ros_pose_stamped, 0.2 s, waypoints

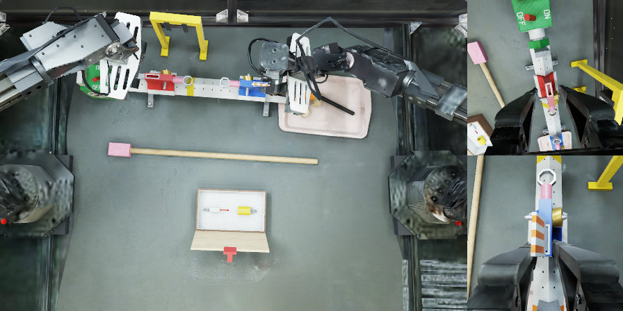R 230 -70 125, 3 62 -79, 100 -6 -1, 14. L 250 195 157, 11 7 -99, 98 -19 10, 32. Camera -1 4 897, 10 -1 -99, 0 -100 1
right_pose: {position: {x: 0.2304, y: -0.0700, z: 0.1248}, orientation: {x: -0.690, y: -0.646, z: -0.235, w: 0.226}}
right_gripper: {position: 0.0137}
left_pose: {position: {x: 0.2504, y: 0.1952, z: 0.1575}, orientation: {x: 0.768, y: 0.637, z: 0.066, w: 0.008}}
left_gripper: {position: 0.0321}

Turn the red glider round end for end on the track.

right_pose: {position: {x: 0.2324, y: -0.0740, z: 0.1128}, orientation: {x: -0.696, y: -0.643, z: -0.229, w: 0.223}}
right_gripper: {position: 0.0000}
left_pose: {position: {x: 0.2525, y: 0.1752, z: 0.1435}, orientation: {x: 0.731, y: 0.683, z: -0.003, w: 0.001}}
left_gripper: {position: 0.0335}
